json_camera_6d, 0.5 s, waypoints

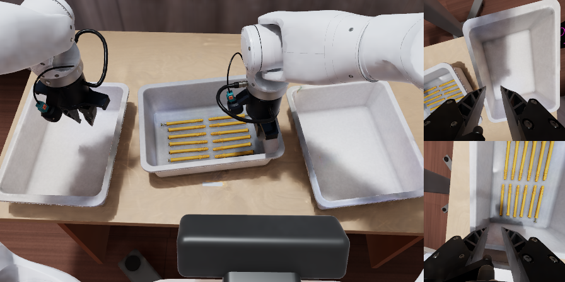R 104 -16 859, 1 57 82, -18 -81 56, 22. L -259 -46 807, 2 51 86, -96 -22 15, 26. Camera 835, 0 -51 -86
{"right": {"position": [0.104, -0.016, 0.859], "rotation": [-0.983, 0.157, -0.098, -0.185, -0.810, 0.557], "gripper": 0.022}, "left": {"position": [-0.259, -0.046, 0.807], "rotation": [-0.267, 0.830, -0.490, -0.964, -0.221, 0.151], "gripper": 0.026}}

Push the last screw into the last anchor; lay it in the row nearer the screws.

{"right": {"position": [0.231, -0.052, 0.815], "rotation": [-0.985, 0.147, -0.093, -0.174, -0.840, 0.515], "gripper": 0.027}, "left": {"position": [-0.259, -0.046, 0.807], "rotation": [-0.267, 0.830, -0.491, -0.964, -0.220, 0.152], "gripper": 0.027}}
